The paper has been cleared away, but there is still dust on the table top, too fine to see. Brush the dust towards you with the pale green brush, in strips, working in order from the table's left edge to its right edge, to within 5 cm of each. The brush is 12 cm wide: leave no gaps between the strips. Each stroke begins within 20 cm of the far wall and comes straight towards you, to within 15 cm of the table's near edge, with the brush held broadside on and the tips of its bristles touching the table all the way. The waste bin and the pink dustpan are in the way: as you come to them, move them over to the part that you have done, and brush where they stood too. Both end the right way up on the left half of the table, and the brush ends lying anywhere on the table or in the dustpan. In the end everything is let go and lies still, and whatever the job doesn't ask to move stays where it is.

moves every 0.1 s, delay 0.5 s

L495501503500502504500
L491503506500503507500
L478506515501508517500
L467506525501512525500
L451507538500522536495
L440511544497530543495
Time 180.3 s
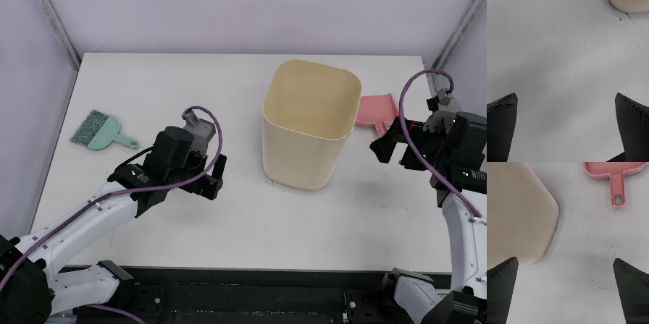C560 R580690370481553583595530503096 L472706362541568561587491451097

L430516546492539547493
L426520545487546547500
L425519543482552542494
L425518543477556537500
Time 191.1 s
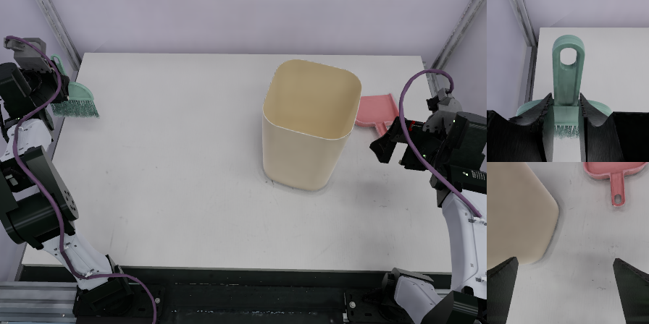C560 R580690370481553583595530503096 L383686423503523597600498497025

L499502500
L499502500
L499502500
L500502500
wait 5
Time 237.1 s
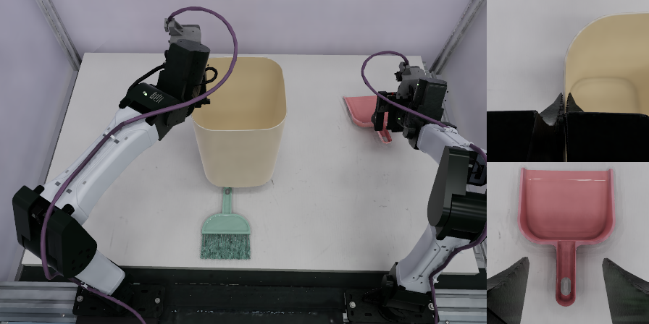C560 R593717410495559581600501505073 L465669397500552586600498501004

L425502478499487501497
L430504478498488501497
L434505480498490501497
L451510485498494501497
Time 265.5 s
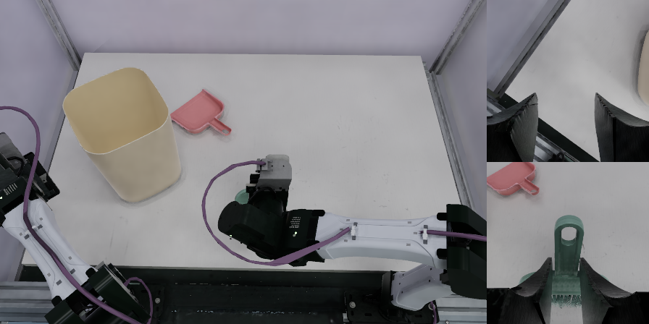C560 R506690350500527596600504499024 L380697347460572556581499559055

R498497500
R498497500
R498498500
R498498500
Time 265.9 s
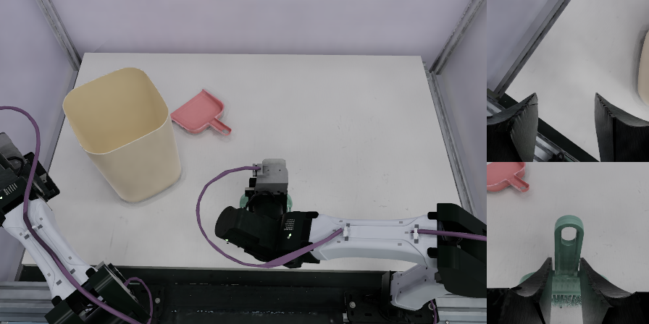C560 R507693350504526597600497497024 L380697347460572556581499559055

R498498501
R498498500
hold
hold
hold
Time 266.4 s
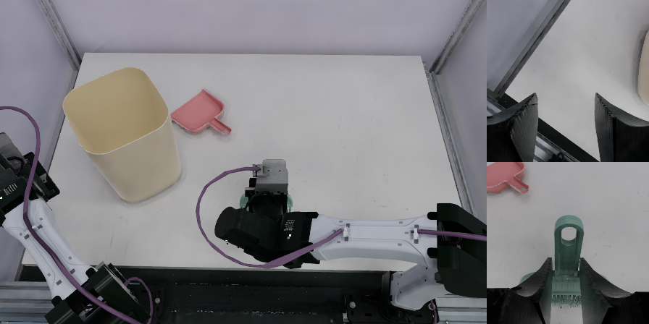C560 R507692350504525597600497496024 L380697347460572556581499559055

R504497515
R508494529
R515495556501500501490
R522498575501500500490
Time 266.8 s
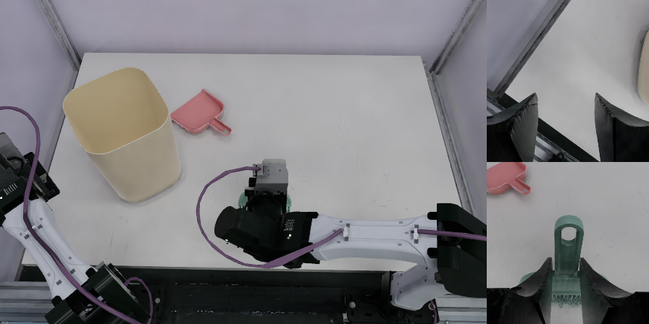C560 R507692350504525597600498497024 L380697347460572556581499559055

R522501590502497499490
R517500596503494500490
R512498600504491500490
R510496602504489500490
R507481604506488503490
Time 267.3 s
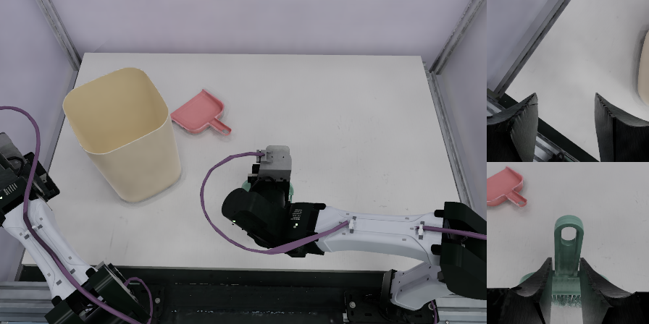C560 R511690359507523597600499493024 L380697347460572556581499559055

R506469606508488505490
R507465605509488505490
R509469604508489504490
R511479603506489502490
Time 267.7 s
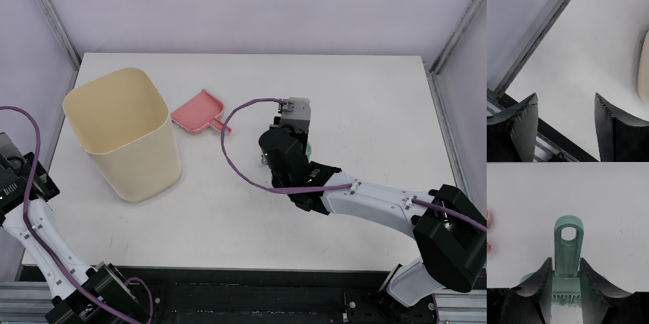C560 R523691388514523596599497487024 L380697347460572556581499559055

R513487602503490500490
R509498591500490499490
R505508580498491498490
R499521559496491498490
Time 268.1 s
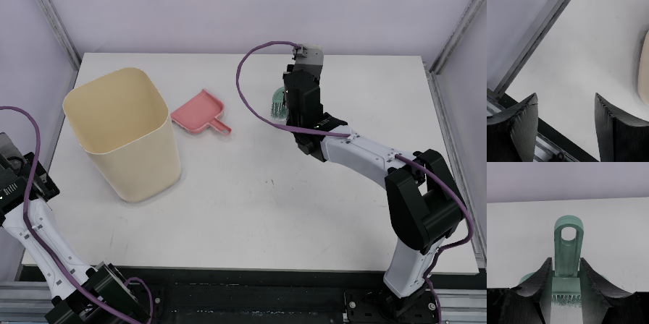C560 R531683421512517598599500488024 L380697347460572556581499559055

R496528544495492498490
R494536523494493498490
R495535511495494499490
R497536502497495500490
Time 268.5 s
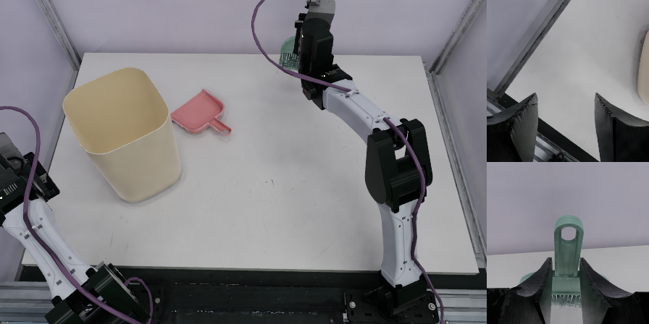C560 R538675453510509599599503489024 L380697347460572556581499559055

R498537498499495500490
R499540490498495500490
R498530482498495501490
R497506471502496502490
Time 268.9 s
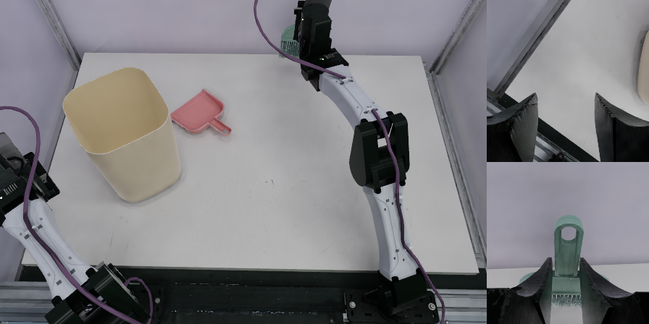C560 R539680466508511599600501492024 L380697347460572556581499559055

R495479462506496504490
R492468449508496504490
R490471442508496505490
R492478435507497505490
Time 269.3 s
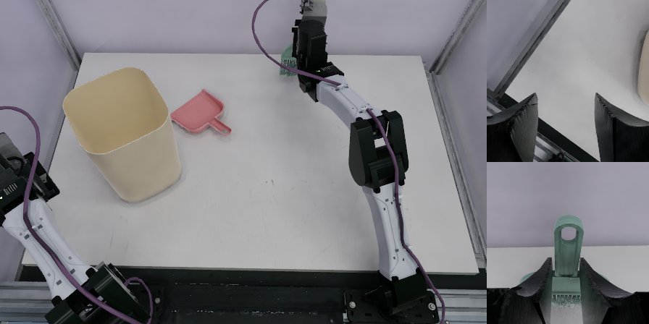C560 R539698463508520598600498492024 L380697347460572556581499559055

R494484431506498505490
R497490428505499504490
R497495427504500505490
R497501425502501504490
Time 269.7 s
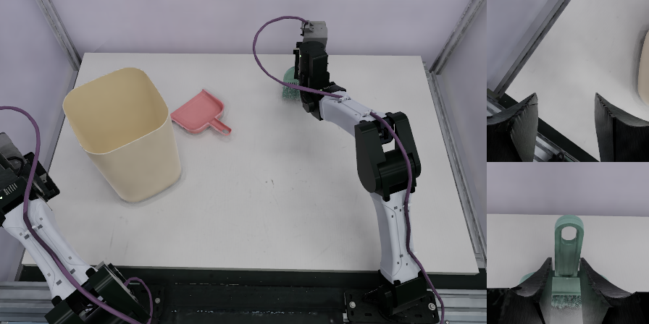C560 R540704450508525597600495493024 L380697347460572556581499559055

R498507424500501503490
R500513422498501502490
R503520420496501500490
R505523418494502499490
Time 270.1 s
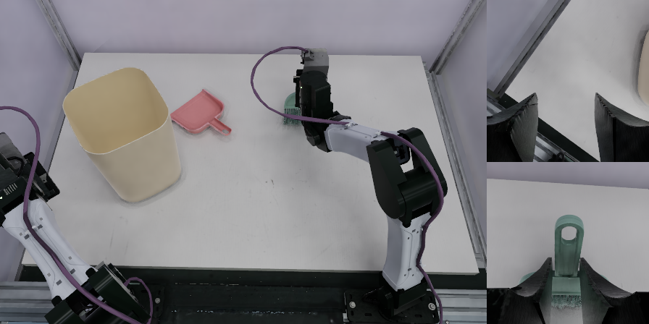C560 R539704426507526596600493495024 L380697347460572556581499559055

R507526416492502497490
R510528417490502495490
R514530417489502493490
R516531423489502492490
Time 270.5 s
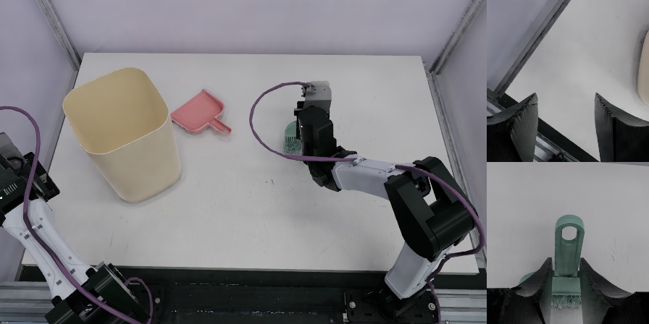C560 R538704402507525597600493495024 L380697347460572556581499559055

R517531427489502491490
R516530436490500491490
R515529442490499491490
R513517458493500493490
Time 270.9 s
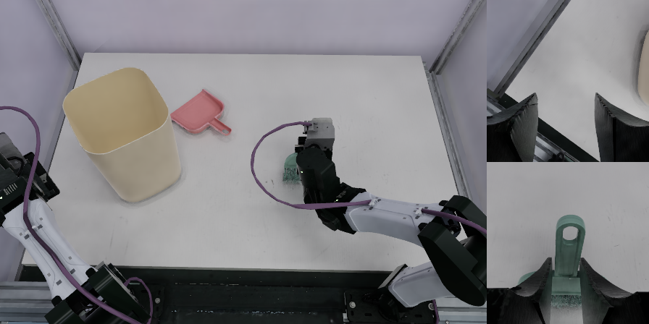C560 R536704378506525597600493495024 L380697347460572556581499559055

R511506472496502495490
R506478487500504501490
R498451496503504507490
R497454500504504508490
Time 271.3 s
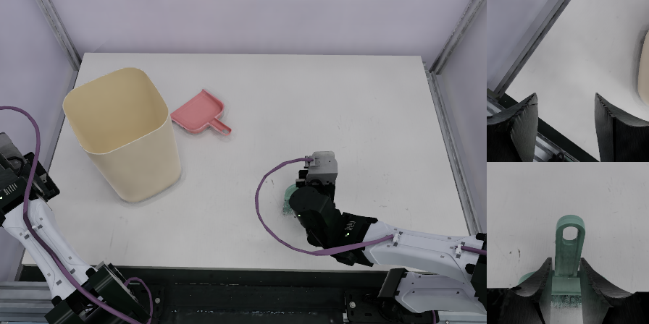C560 R534705358503527596600493499024 L380697347460572556581499559055

R500471500503503506490
R505499498
R506512498497501495490
R504511498497501496490
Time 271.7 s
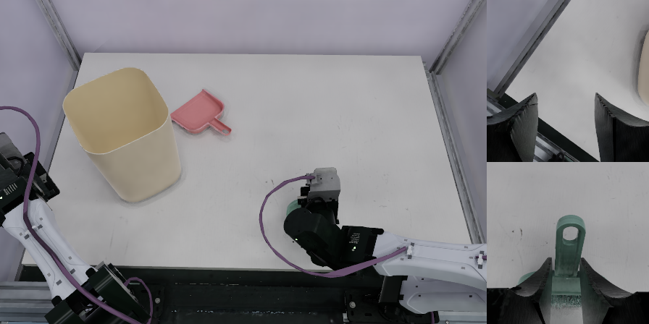C560 R534702350502528596600492500024 L380697347460572556581499559055

R503510498498501497490
R502509499
R501506499
R501504500
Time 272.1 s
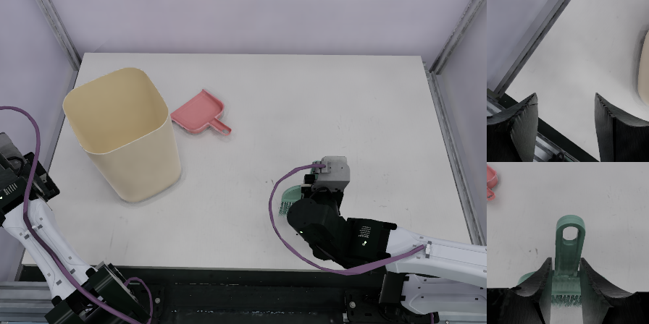C560 R533690350502523597600501497024 L380697347460572556581499559055

R501503500
R501502500
R501502500
R501502500
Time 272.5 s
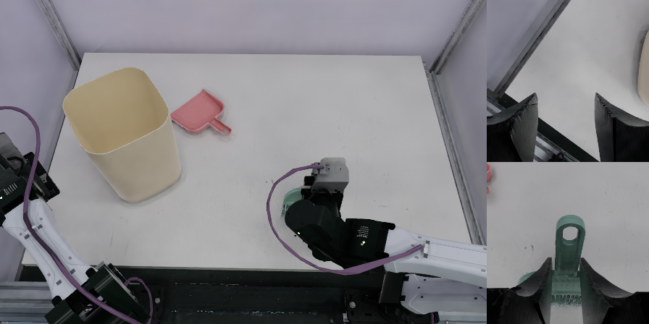C560 R533692350504525597600499497024 L380697347460572556581499559055

hold
hold
hold
hold
hold
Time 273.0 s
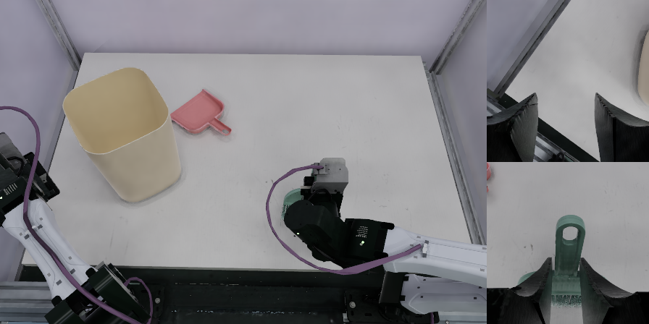C560 R533692350504525597600498496024 L380697347460572556581499559055

R503495515
R507491529
R513490554503499501490
R515490572504497502490
R512491587506493501490
R506487595508489502490
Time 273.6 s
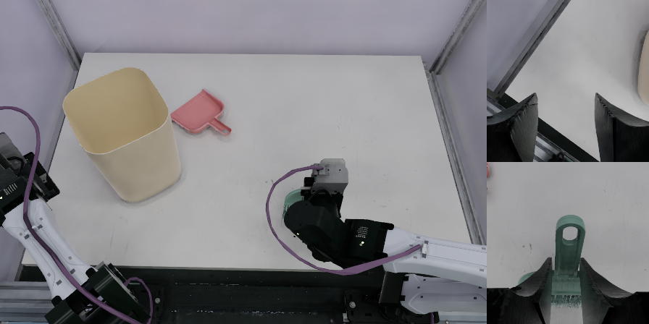C560 R534693350504525597600498496024 L380697347460572556581499559055

R502477601511486503490
R500461607514485506490
R498442612518485508490
R500434614520486508490
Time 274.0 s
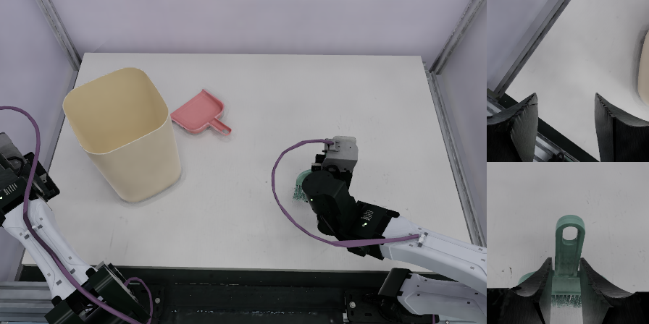C560 R543693365514526596599496486024 L380697347460572556581499559055

R504435611519487506490
R508440608517488503490
R511448606514489501490
R513454605512490500490
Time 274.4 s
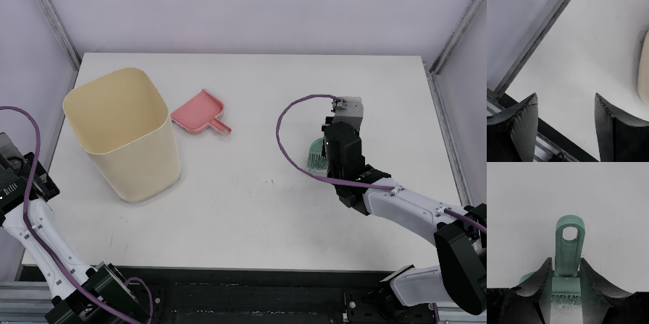C560 R553699393516529594599493486024 L380697347460572556581499559055

R510466593509490499490
R506477582506491499490
R500490559503492499490
R497496545502492499490
